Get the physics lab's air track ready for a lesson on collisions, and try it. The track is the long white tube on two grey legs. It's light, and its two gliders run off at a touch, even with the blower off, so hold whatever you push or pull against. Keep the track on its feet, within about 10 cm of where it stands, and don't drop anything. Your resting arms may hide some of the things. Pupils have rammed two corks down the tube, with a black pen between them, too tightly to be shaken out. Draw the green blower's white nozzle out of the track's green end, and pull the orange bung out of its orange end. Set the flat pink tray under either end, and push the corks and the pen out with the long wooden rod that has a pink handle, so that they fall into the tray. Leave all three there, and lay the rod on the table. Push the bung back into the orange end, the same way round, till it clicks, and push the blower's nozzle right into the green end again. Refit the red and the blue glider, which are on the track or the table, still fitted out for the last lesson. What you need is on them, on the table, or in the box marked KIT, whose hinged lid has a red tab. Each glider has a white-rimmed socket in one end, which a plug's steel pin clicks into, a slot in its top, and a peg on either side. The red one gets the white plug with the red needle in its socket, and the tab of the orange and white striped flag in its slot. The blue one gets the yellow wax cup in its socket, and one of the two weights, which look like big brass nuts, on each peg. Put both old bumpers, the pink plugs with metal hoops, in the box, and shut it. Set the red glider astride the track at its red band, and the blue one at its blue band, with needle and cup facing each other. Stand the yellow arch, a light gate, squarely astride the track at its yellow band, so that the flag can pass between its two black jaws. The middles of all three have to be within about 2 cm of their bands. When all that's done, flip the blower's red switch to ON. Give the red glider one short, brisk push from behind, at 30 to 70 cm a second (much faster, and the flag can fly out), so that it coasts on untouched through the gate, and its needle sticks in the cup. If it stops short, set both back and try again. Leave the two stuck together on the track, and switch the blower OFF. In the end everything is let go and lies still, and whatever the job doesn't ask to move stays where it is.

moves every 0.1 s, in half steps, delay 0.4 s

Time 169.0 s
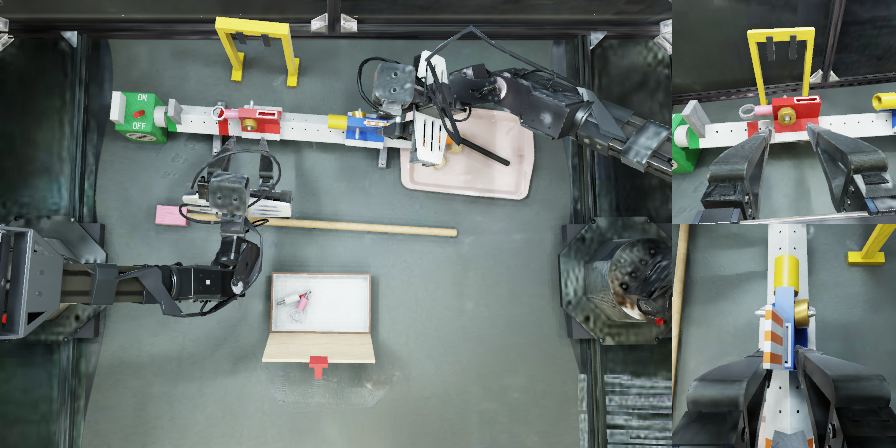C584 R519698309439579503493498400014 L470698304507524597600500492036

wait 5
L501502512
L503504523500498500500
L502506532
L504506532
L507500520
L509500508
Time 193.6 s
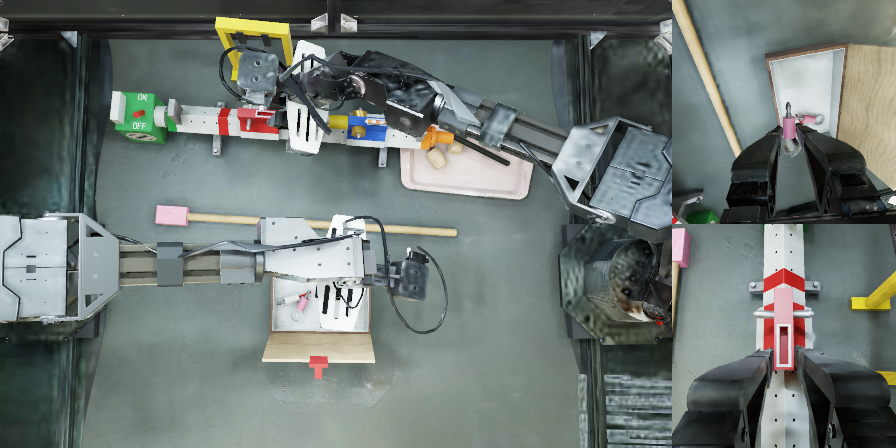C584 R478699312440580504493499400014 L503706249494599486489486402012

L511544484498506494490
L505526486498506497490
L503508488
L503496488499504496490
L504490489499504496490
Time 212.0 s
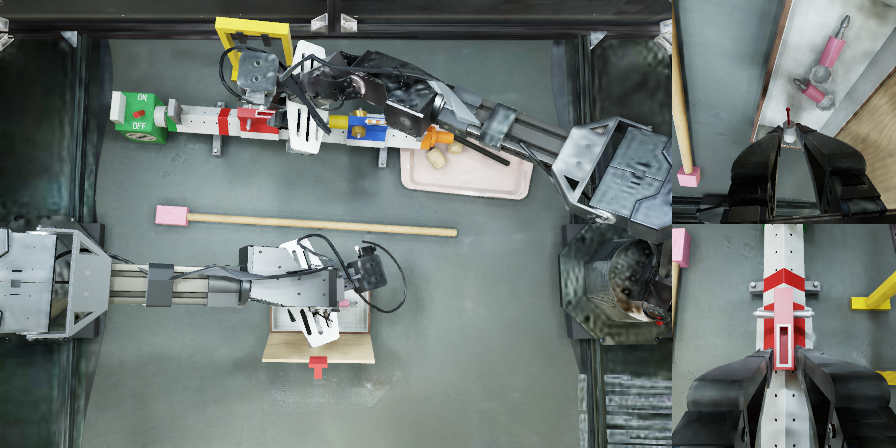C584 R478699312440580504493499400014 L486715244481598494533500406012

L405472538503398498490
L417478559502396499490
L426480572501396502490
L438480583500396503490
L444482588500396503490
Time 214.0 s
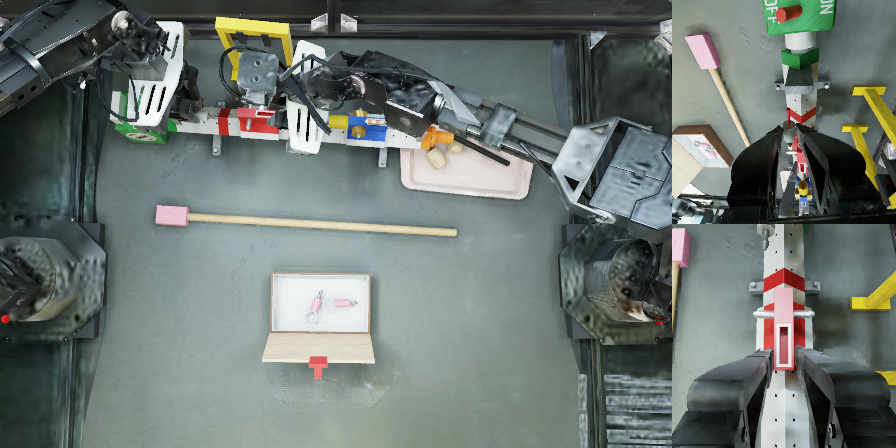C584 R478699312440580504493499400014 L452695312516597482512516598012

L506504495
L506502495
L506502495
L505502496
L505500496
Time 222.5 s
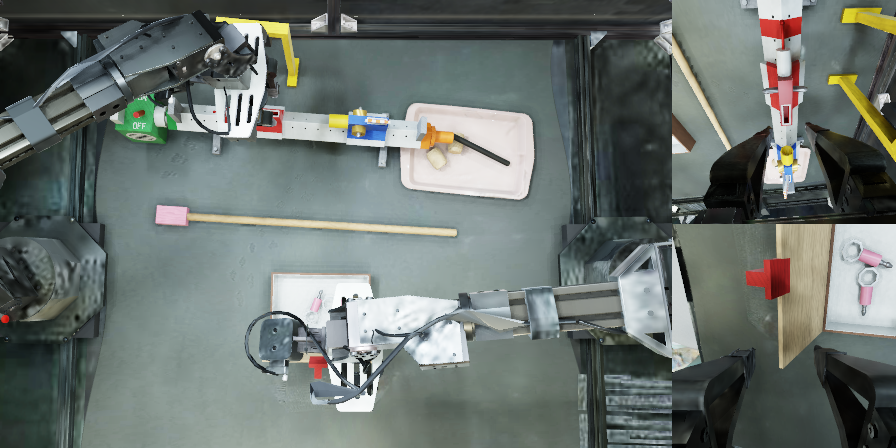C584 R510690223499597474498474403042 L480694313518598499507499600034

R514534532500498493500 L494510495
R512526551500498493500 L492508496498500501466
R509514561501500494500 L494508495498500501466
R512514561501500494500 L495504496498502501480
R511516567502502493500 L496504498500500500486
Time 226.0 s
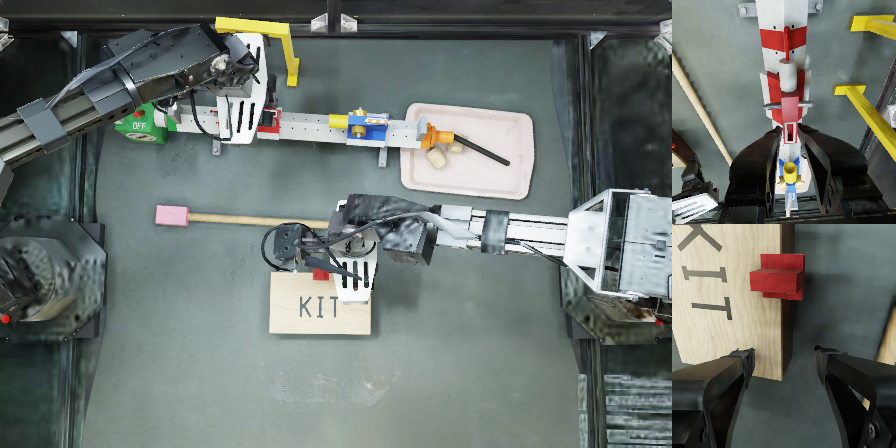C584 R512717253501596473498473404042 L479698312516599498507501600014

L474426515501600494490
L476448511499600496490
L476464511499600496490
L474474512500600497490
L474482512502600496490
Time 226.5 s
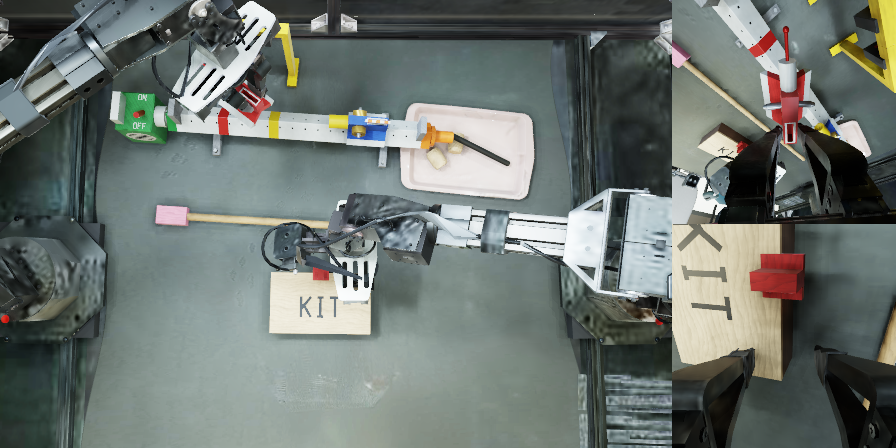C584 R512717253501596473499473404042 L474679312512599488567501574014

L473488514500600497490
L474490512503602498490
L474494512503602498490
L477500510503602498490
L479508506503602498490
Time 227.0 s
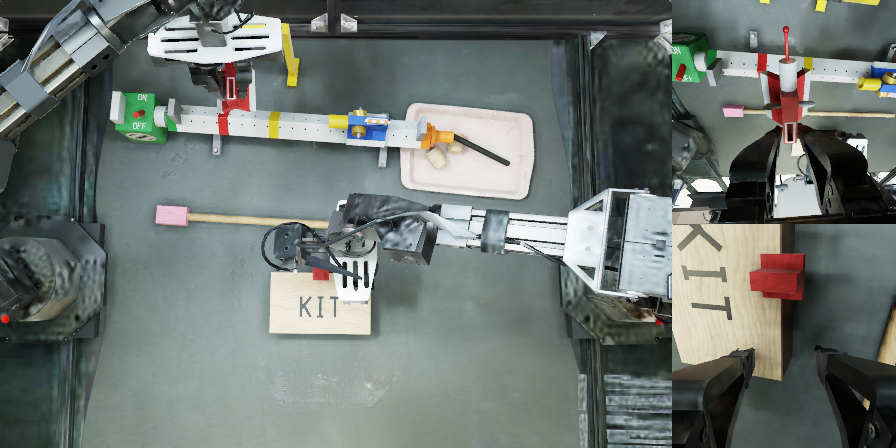C584 R512717253501596473499473404042 L468675312500598481600500498014

L477522503503604498490
L476530505504604495490
L476546505504604495490
L478560507506602495490
L485564504506570495490
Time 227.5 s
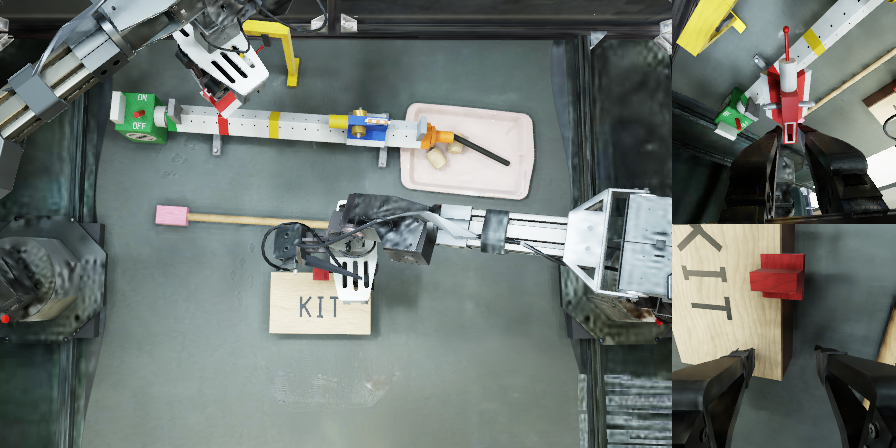C584 R512717253501596473499473404042 L461678314486598486565498424014

L495560504506540495490
L501552504504516495490
L505546504504506495490
L507528502
L508512504
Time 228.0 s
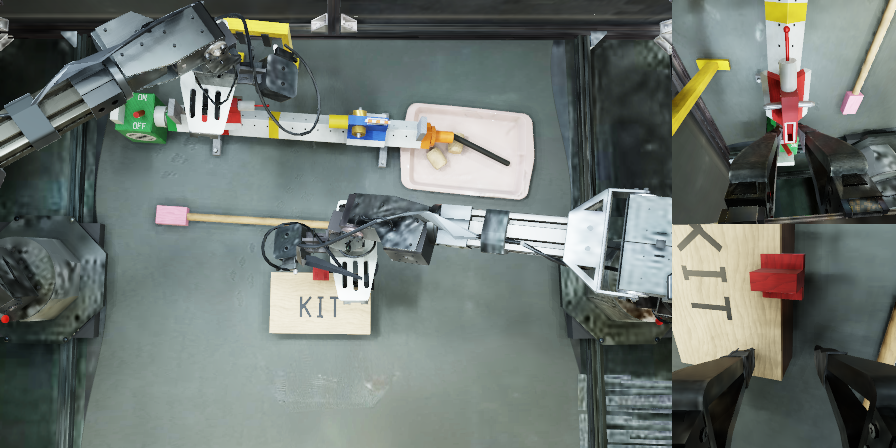C584 R512717253501596473499473404042 L455692314481598498498497400014

L507502502
L507498502
L507500502
L507500502
L507500502500498497518
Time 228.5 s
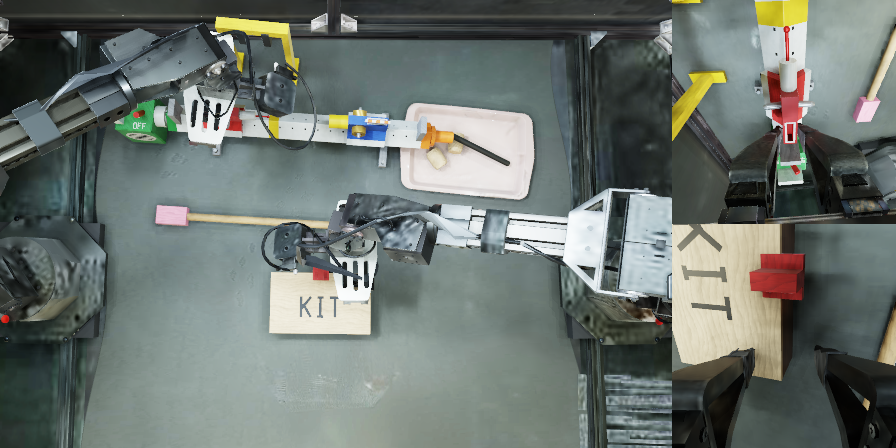C584 R512717253501596473499473404042 L454700314482598500493499400014

L505498504502500499518
L504500502502498499515
L504498502
L504498502
L503496500
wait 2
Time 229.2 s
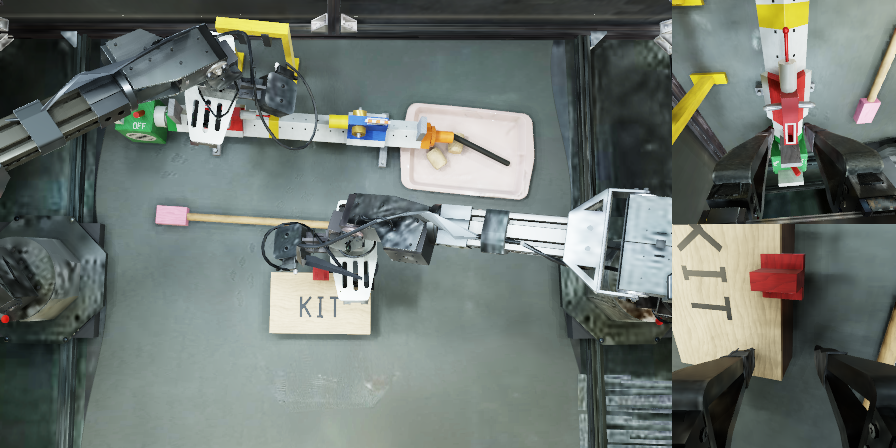C584 R512717253501596473499473404042 L455700314483598500493499400031

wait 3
R512478503 L506460501
R528456506 L511422501
R537434509 L560426499501502484500
R533418510 L606444497500502467500
R534416512 L642466494500502457500
R536418510 L654478490499502456500
R520442507 L660480488497502457500
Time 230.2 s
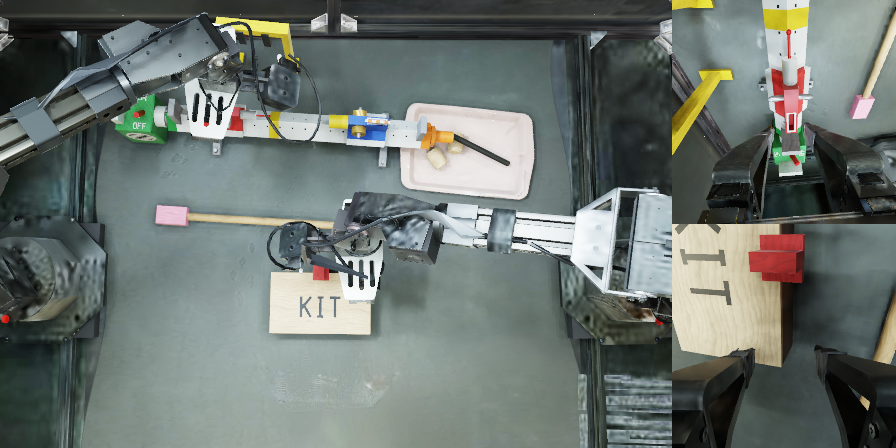C584 R515714254503596473498473404042 L457693315483599501494500400031

R508468504 L662480484496500455500
R500484500 L661480482496500455500
R498486501 L661476480495500454500
R499488498 L634490480494502462500
R498486501 L605506485494500469500
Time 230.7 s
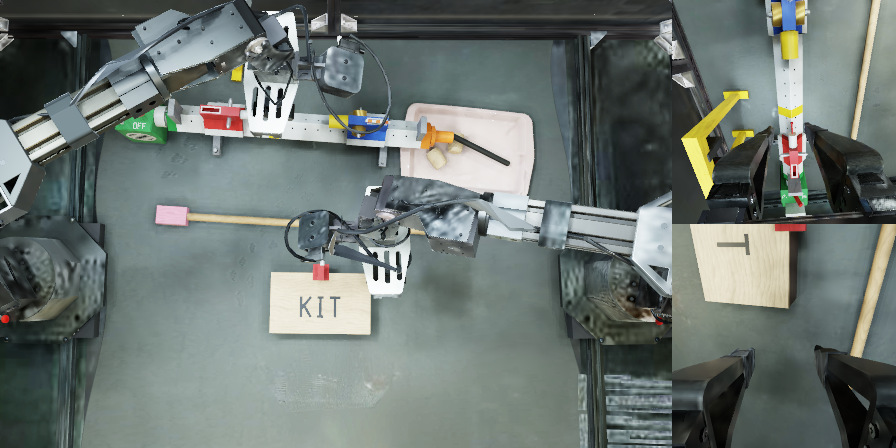C584 R522701256503596473498473404042 L488685314514599500493501400031

R497490500 L558508493497500482500
R497492500 L526502498498500491500
R497496500 L508494501
R497496500 L504494502
R497496500 L504494502
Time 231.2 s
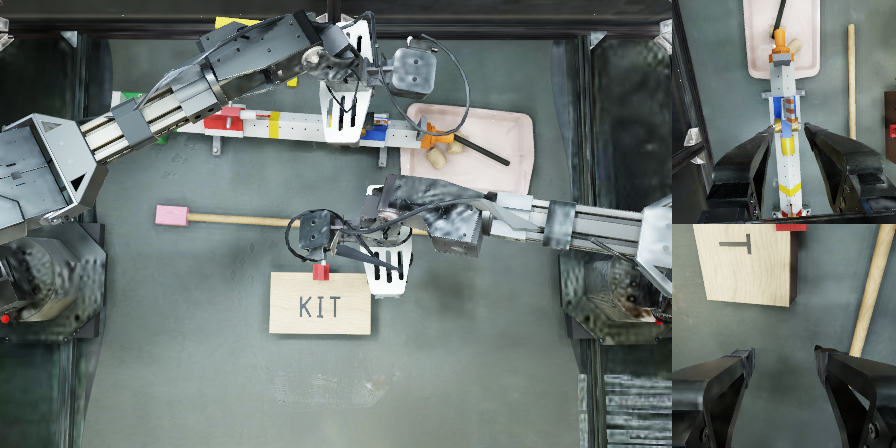C584 R522700256502596473499473404042 L516685310539592497493500400031

R499498498 L504492502
L501496502
L500498503
hold
hold
hold
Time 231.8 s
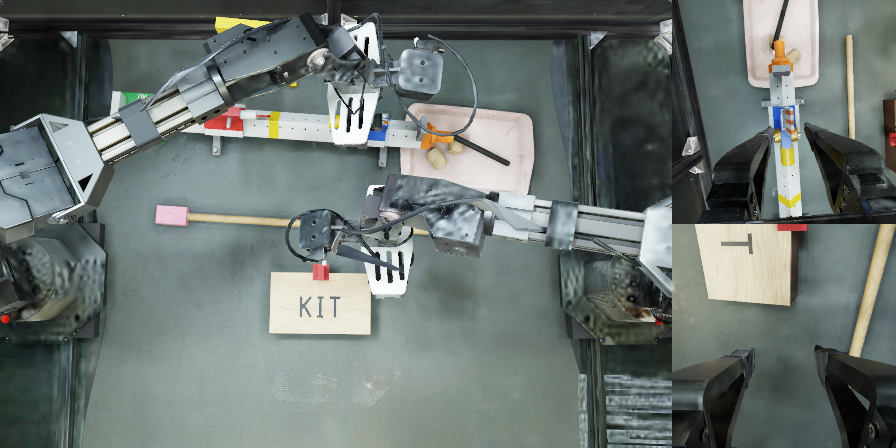C584 R522700256502596473499473404042 L518684309542591496493499400031

L503518500502498499500
L504532502
L501542502
L498546501
L497534500
L496522498
L498512497
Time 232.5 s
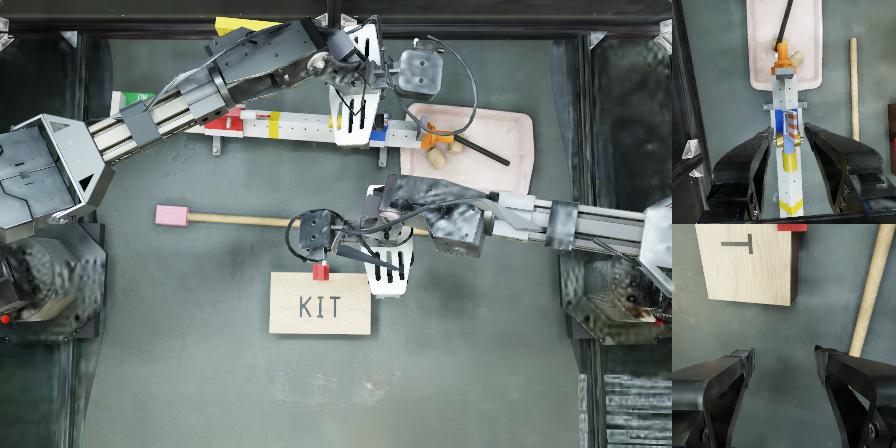C584 R522700256502596473499473404042 L519687310543590497494500400031

L498510497
L496512495
L496512498
L498508497
L498506497
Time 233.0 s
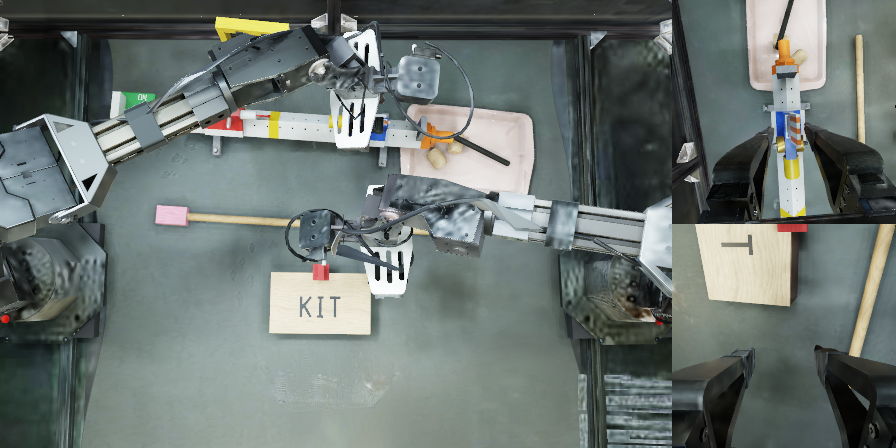C584 R522700256502596473499473404042 L520690310544590498494501400031

hold
hold
hold
hold
L500500500500500500468
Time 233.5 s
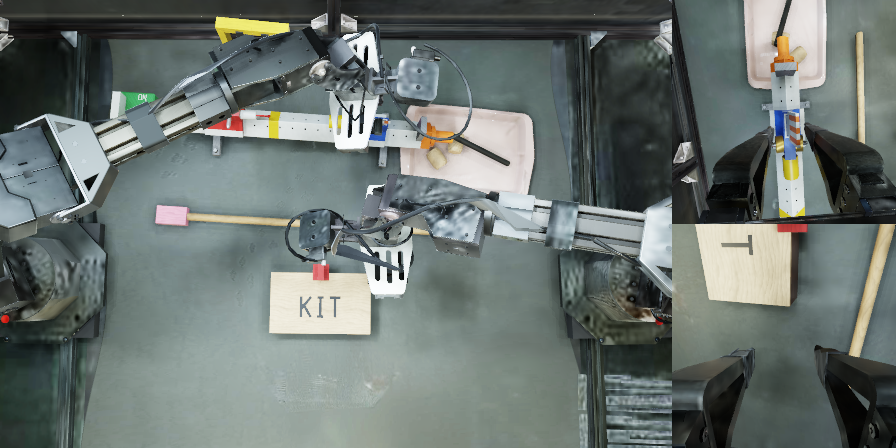C584 R522700256502596473499473404042 L519692310543590497494500400031

L500500500500500500468
L500502500500500500482
hold
hold
hold
L500494500
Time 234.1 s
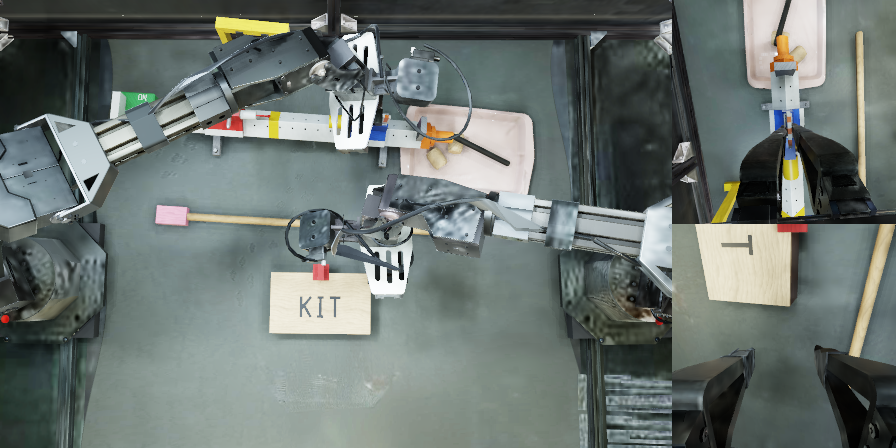C584 R522700256502596473499473404042 L519692310543590497494500400003

L500488500
L500484500
L500476503
L502464503
L505452504
L505458504
L504470505
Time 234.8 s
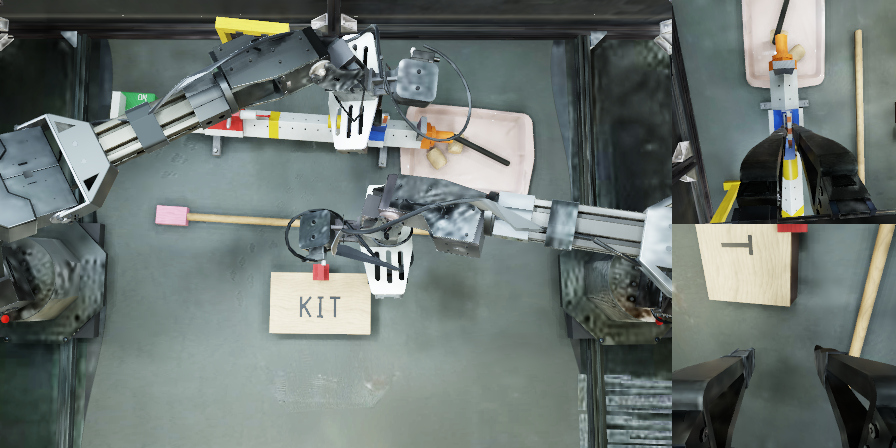C584 R522700256502596473499473404042 L519692310542591497493499400003

L504480502
L504478505
L505480504
L505480504
L502484503
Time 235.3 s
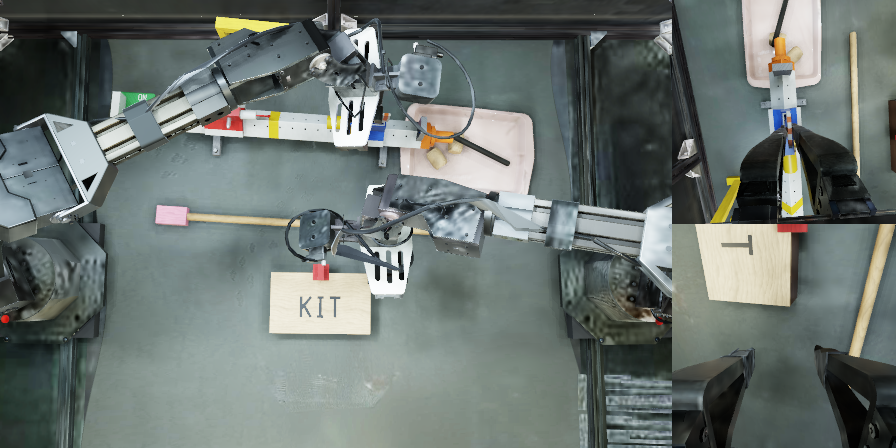C584 R522700256502596473499473404042 L519688310541591496492499400003

L502488503
L503490500
L500492500
L498494501
L498496501
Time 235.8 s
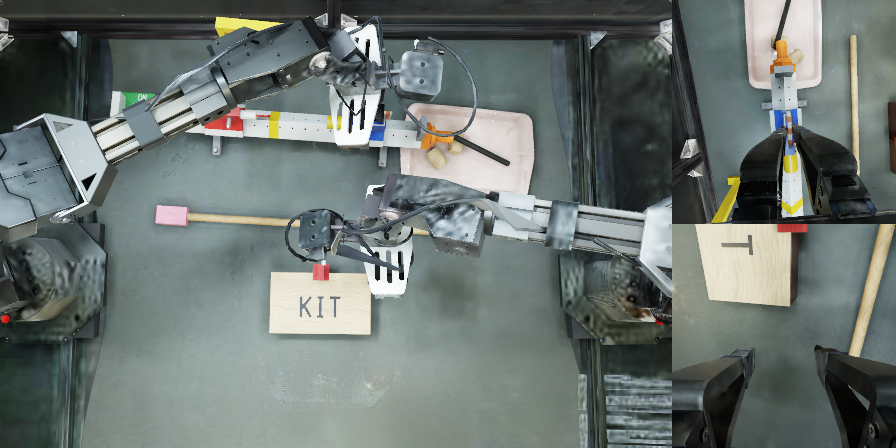C584 R522700256502596473499473404042 L519687310542591497493500400003

hold
hold
hold
L474484505
L444468515501500502497
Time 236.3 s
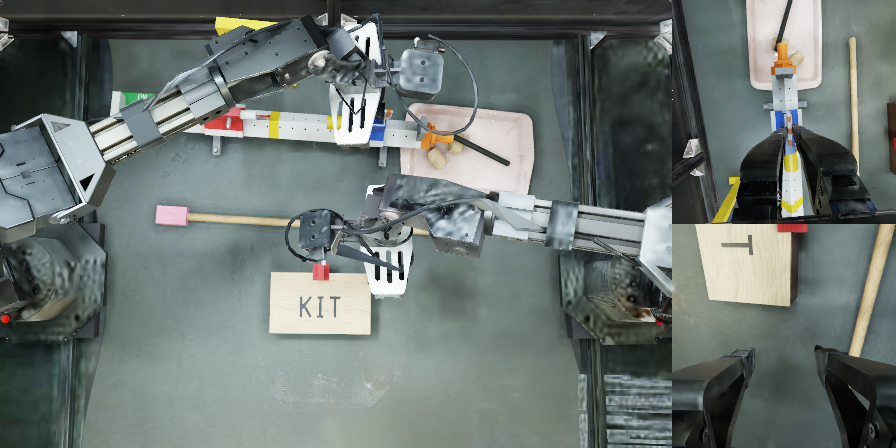C584 R522700256502596473499473404042 L519686310543590497493500400003

L404476526
L376492532498500504497
L360506532496500505497
L357510524495498504497
L359512513
L360514504
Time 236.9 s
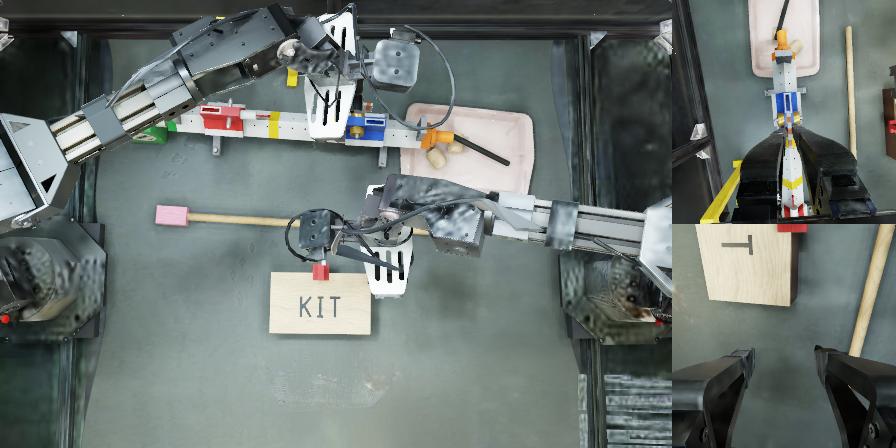C584 R522700256502596473499473404042 L509680312543590498492501400003

L358516499494500502497
L358516496494500502497
L380524491494498502497
L405532488492498503497
L446550489492500503497
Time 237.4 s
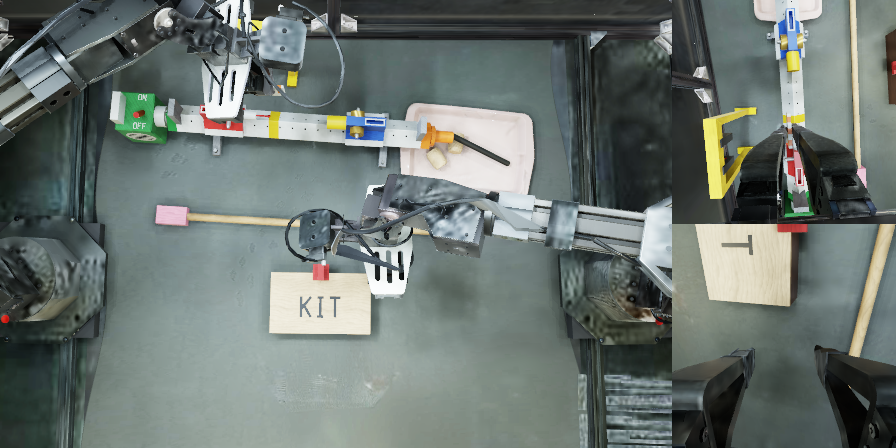C584 R522700256502596473499473404042 L478678316543590498493501400003

L474566492492500503497
L491556495494500502497
L495538496492500503497
L496528498492500503497
L496528498492500503497
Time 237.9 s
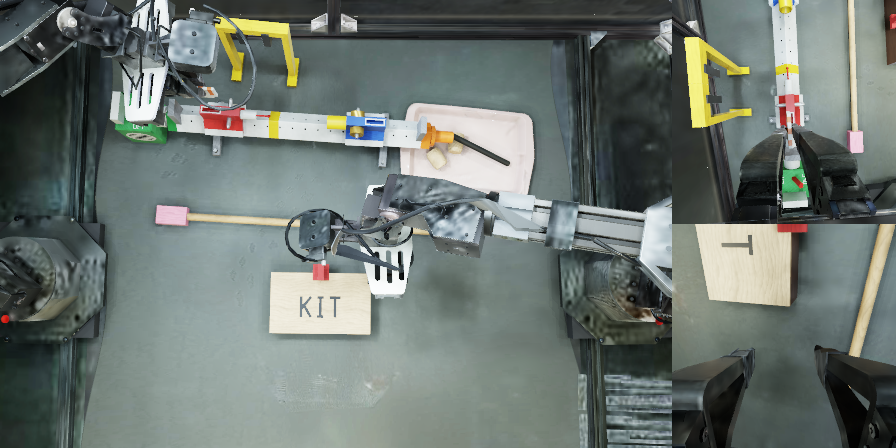C584 R522700256502596473499473404042 L457680315543590498493501400003

L498528497492500503497
L496528498494500505497
L497524500495500504497
L499514498
L499508498
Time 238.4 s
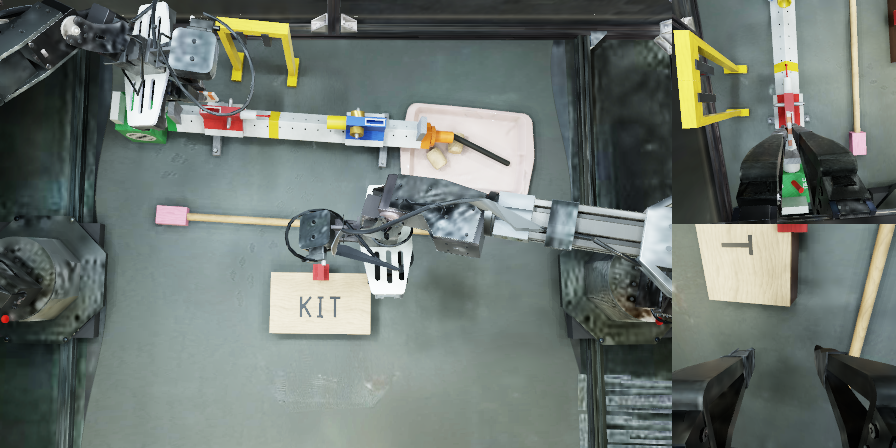C584 R522700256502596473499473404042 L457683315544590498493501400003

hold
hold
hold
hold
L500506500
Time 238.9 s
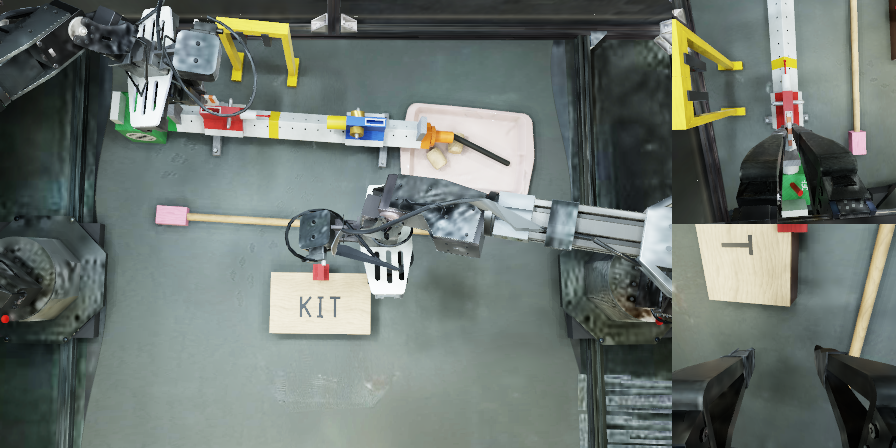C584 R522700256502596473499473404042 L457686315543590496493499400003

L502514496498498501497
L503514498
L503514498
L504510495
L503504498
L502502496
L503500498
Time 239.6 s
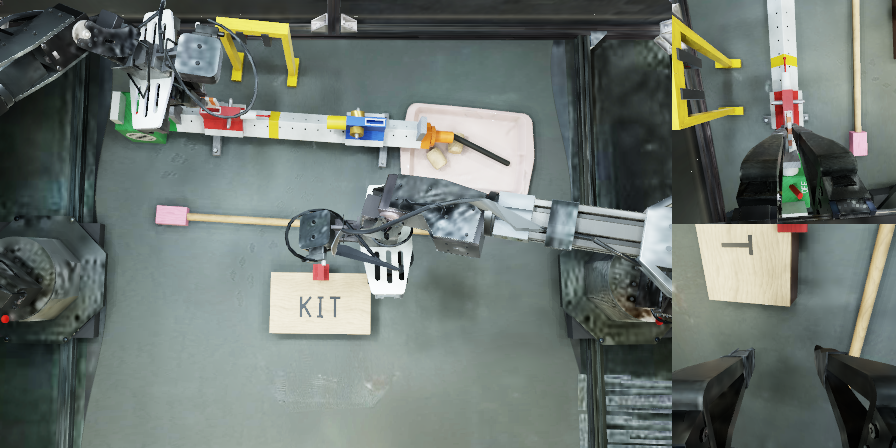C584 R522700256502596473499473404042 L456688315542591496494498400003

L503498498
L503498498
L503500498
L504498499
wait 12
L502500499
L502504499
L502506499
L500508500
L499510498
L499512498
L498516497
L496518495
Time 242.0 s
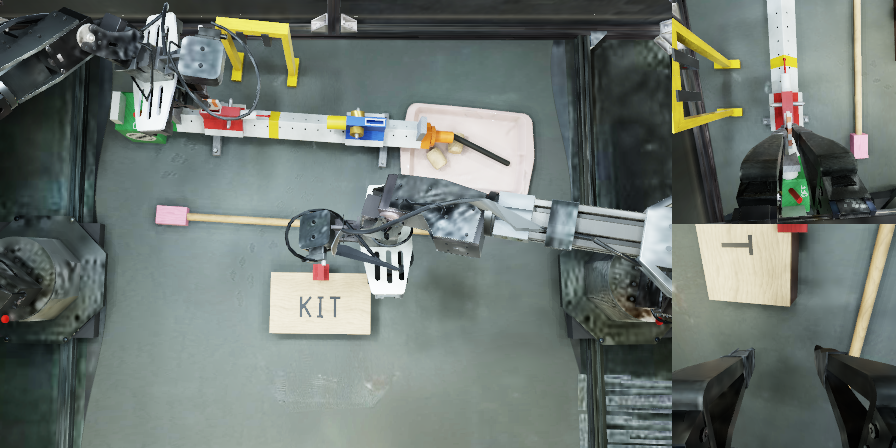C584 R522700256502596473499473404042 L457689314542590496494499400003

L495514494
L492516493
L500500500500500500497
hold
hold
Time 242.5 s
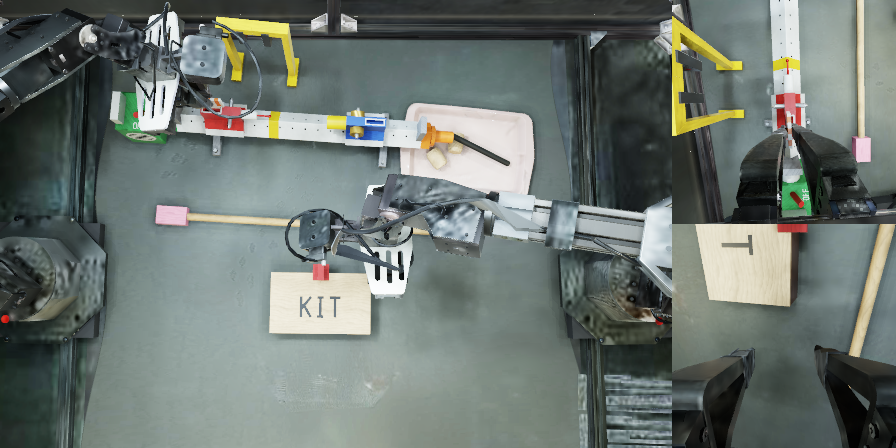C584 R522700256502596473499473404042 L458690315544590497495499400003

hold
L499496498
L500490500
L496486495500502503497
L494486492500504503497
L495488494
L499488498
L500494500
L500498500
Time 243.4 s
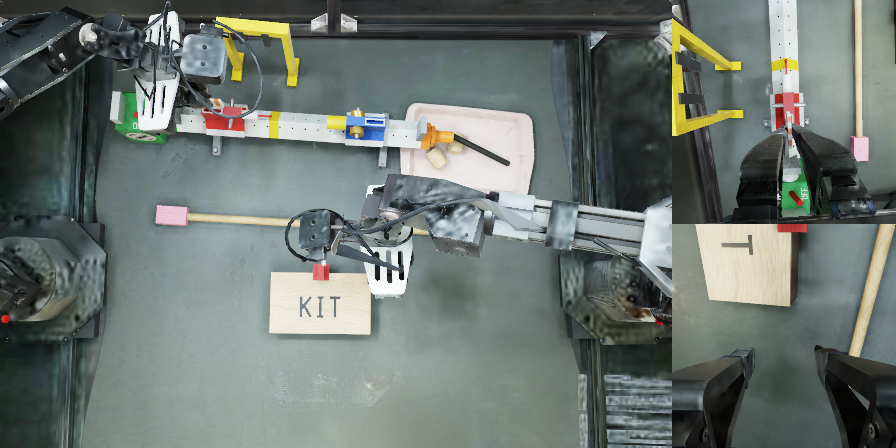C584 R522700256502596473499473404042 L458689314543590496495498400003

L500502500
L500504500
L498506497
L498504497
L496506495
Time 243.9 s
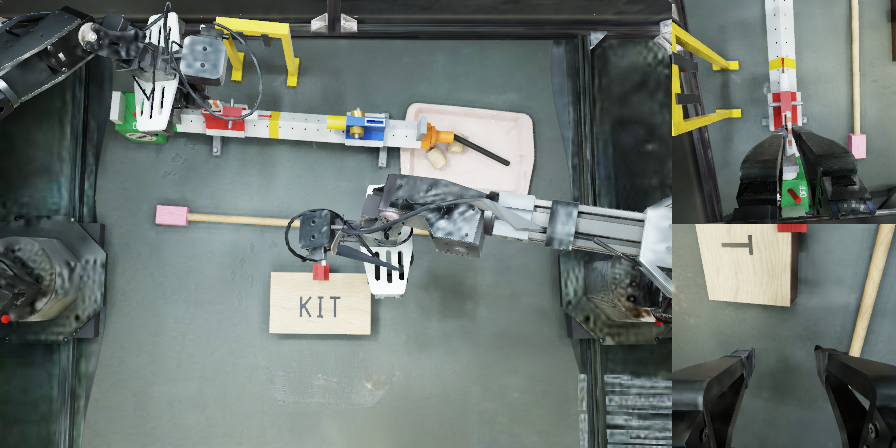C584 R522700256502596473499473404042 L458689314542591495494498400003

L496504495
L496504495
L498504497
hold
hold
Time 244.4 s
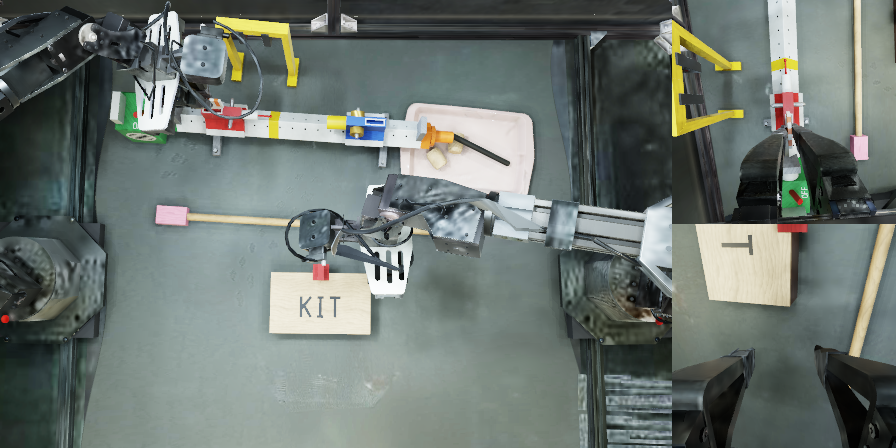C584 R522700256502596473499473404042 L458689314543590496494499400003

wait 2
L499500498
L499502498
L500504500
L500506500
L500508500
L500508500
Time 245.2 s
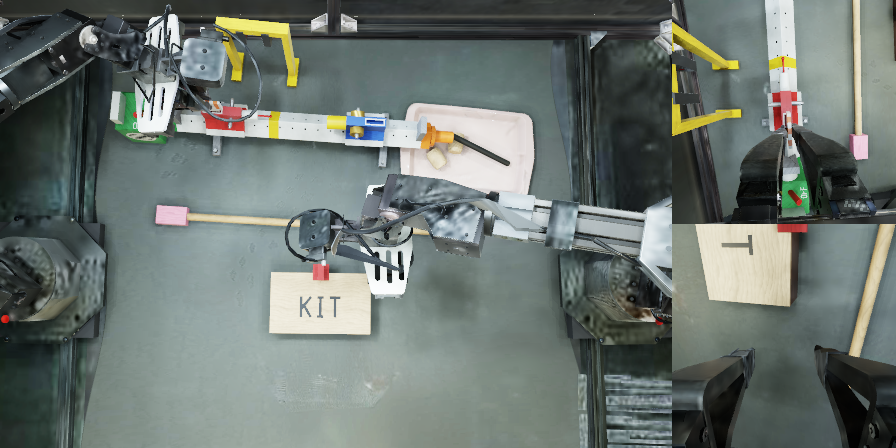C584 R522700256502596473499473404042 L457690314542591496494498400003

L500508500
L500512500
L500510500
L500508500
L500508500
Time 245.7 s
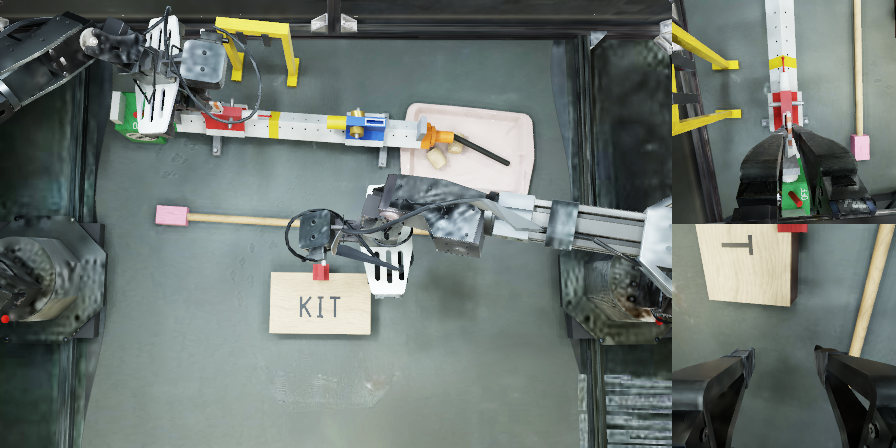C584 R522700256502596473499473404042 L457690314543590496494499400003

L500508500
L500506500
L500506500
L498506501
L501504502
L500504500
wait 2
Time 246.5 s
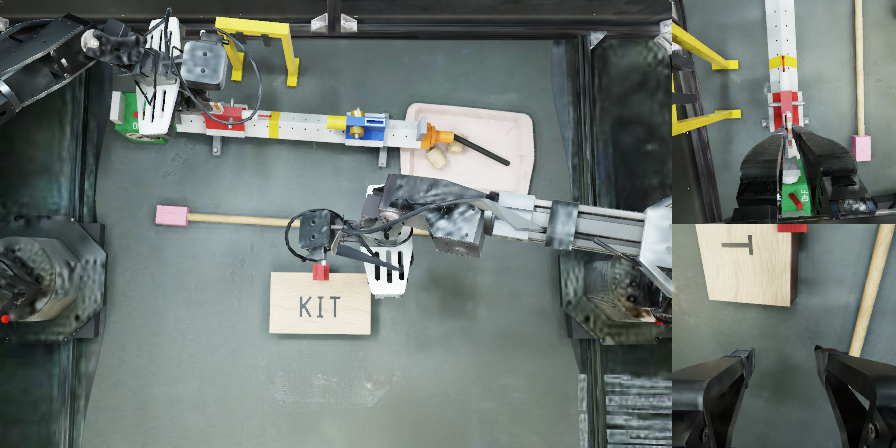C584 R522700256502596473499473404042 L457691314543590496494499400003

hold
R510460530504502502500 L500500500500500500526
R520416558508504504500 L500500500500500500526
R531402592512506509500 L500500500500500500519
R541410615516506511500
R552444627517506509500
R557468633520506507500
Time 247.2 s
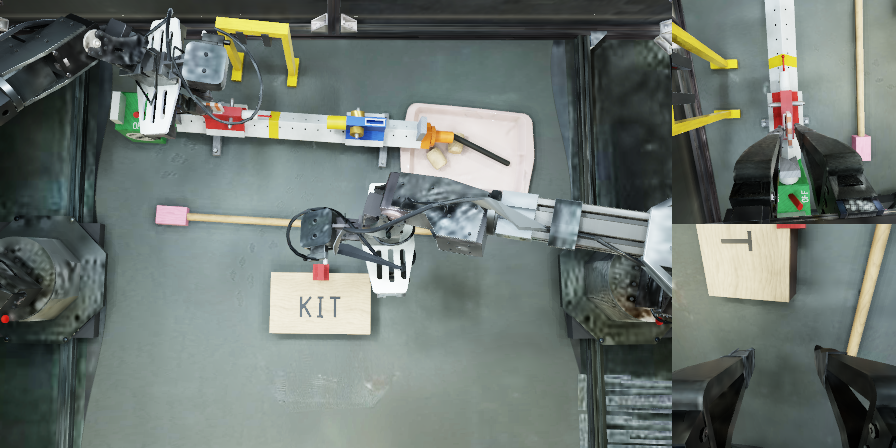C584 R523696258502597474499474403042 L457692314542591496494499400017

R566500631521506504500
R572522626520506503500
R571560612517506499500 L491466502
R568588599514506499500 L483428501
R550604568510504497500 L466420508495482504500
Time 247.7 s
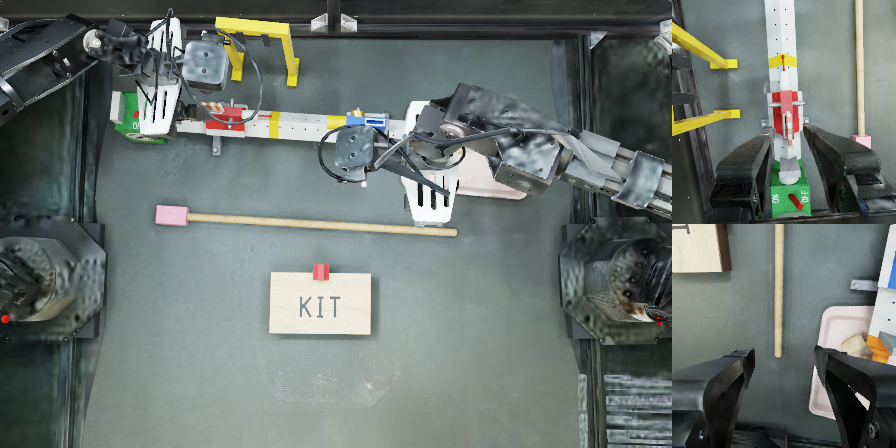C584 R532682283494599486497486401042 L457692314542591496494498400028

R537612548508502497500 L454434515492464509500
R523582520 L435472517483438521500
R514546505 L423498519478418527500
R510522500 L416510519479408529500
R509518498 L413514519482406529500
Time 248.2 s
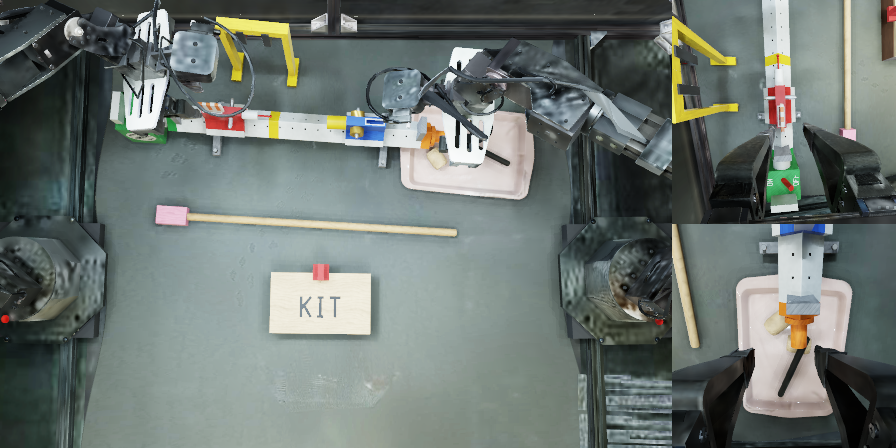C584 R544695305491600499493498400042 L454684313540591494499494400028

R510516500 L410520514484406528500
R509518498 L410524511486406528500
R507512500 L407522511490404530500
R504508499 L409522510493404530500
R502504499 L423534509497422525500
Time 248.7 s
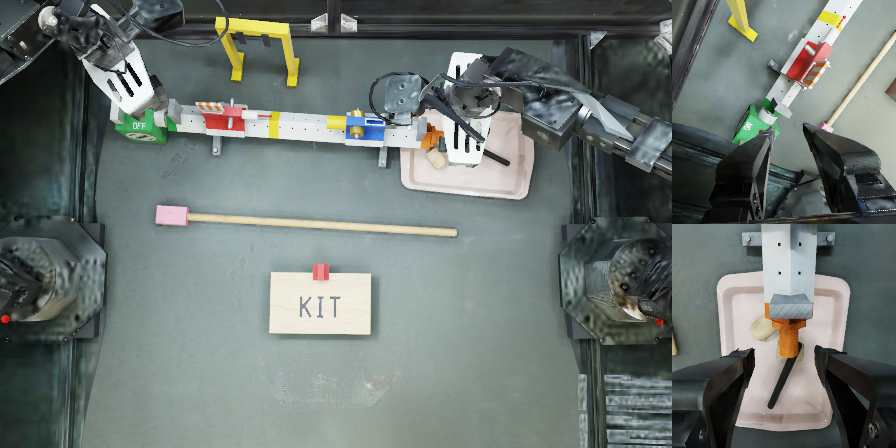C584 R546701307491600500493500400042 L439685315523597498562483423028

L436544506500440520500
L461530505501468512500
L478516504500486507500
L487506503501494504500
L490504503
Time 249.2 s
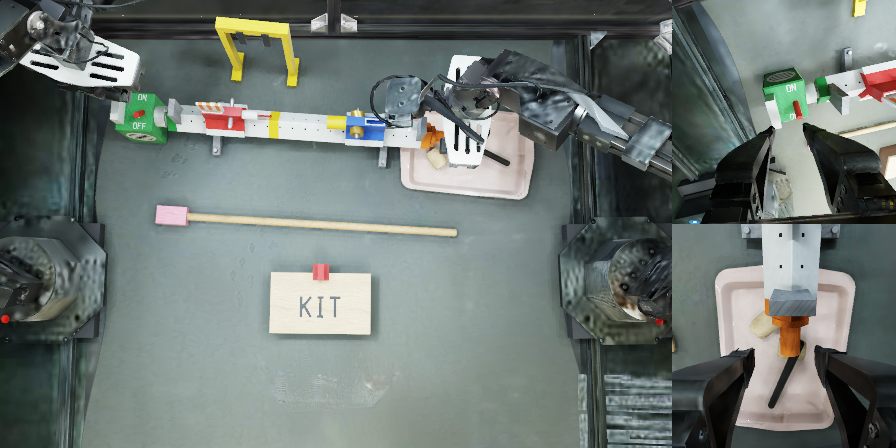C584 R546703307493600499493499400042 L422692317505600499598495483028

L491502505
L492502503
L494502502
L494500502
L496502501
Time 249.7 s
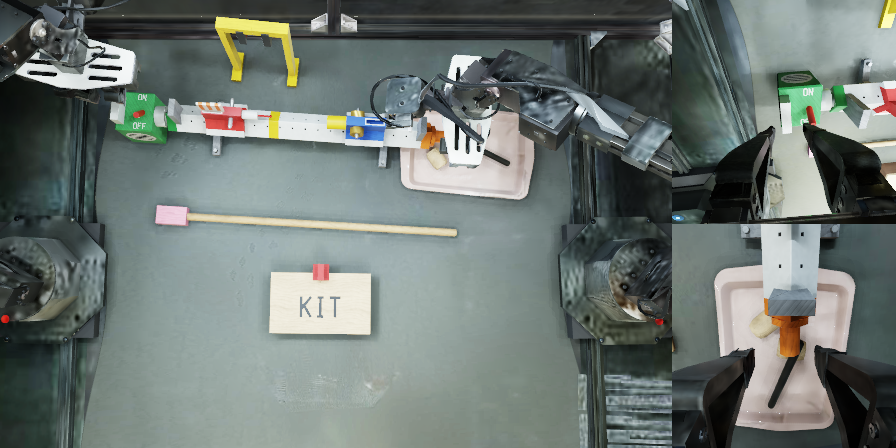C584 R547703307493600499493499400042 L419695317501600500600498493028

hold
hold
hold
hold
R500520500 L502518499
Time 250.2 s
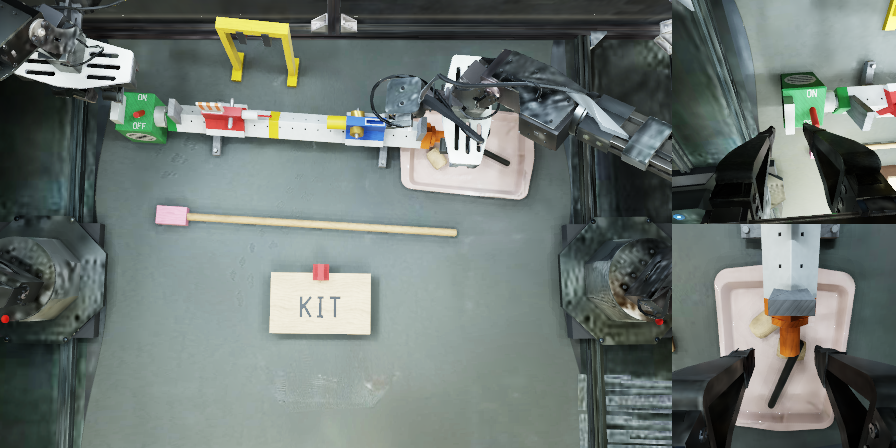C584 R547703307493600499493499400042 L418695317500600500600500494028

R500538500 L505538496499498498500
R500548500 L505546496
R500550500 L503546498
R499532498 L502530499
R502516499 L500514497
R500504500 L502504499
hold
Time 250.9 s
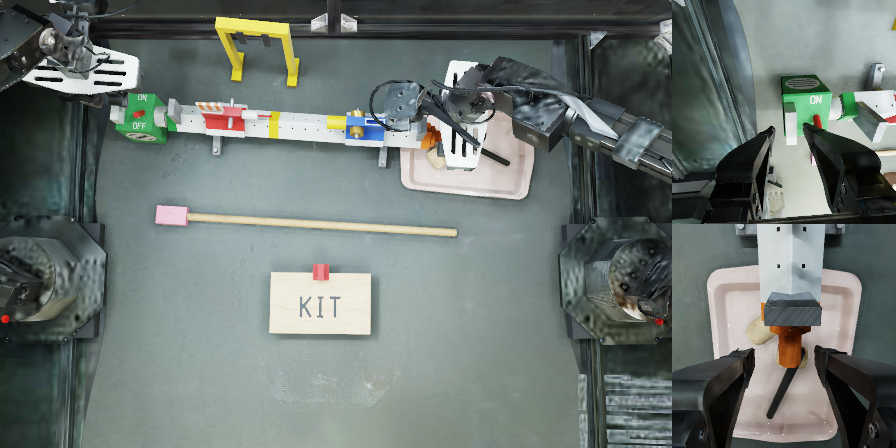C584 R547709307493600499493499400042 L419701317501600500600499494028

R500504497498500501460 L503500500502500499471
R499502498498500501460 L502500499500500500471
R500502500500500500472 L502500499500500500485
R501502502500500500483 L500500500500500500488
R500502500500500500483 L500500500500500500488
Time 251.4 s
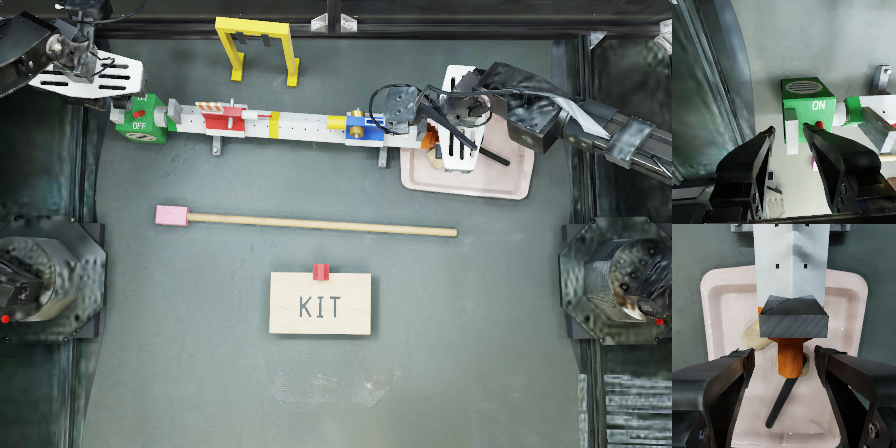C584 R547711307493600499493499400035 L419704317501600500600499494022

R500502500500500500483 L502500499500500500488
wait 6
L503498500
L504500499
L507498500
L510498500
L511498501
L514498499
L514498499
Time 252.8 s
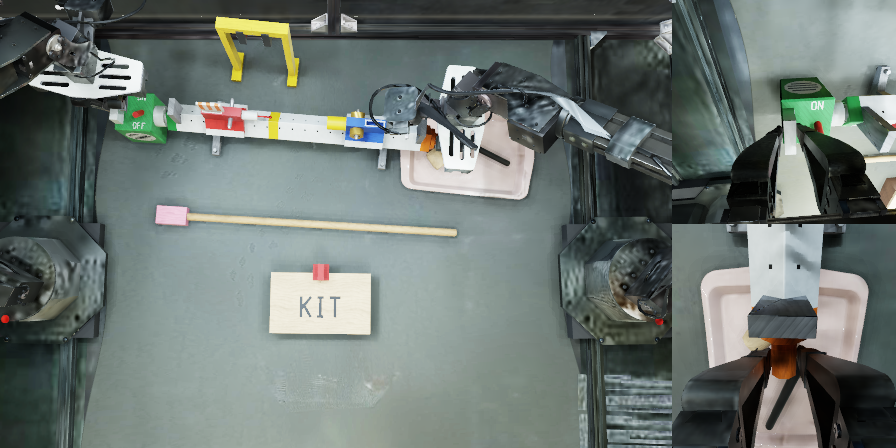C584 R547711307492600499493499400018 L419704317501600500600499495012

L513498497
L513498500
L510498500
L511496501
L510498500
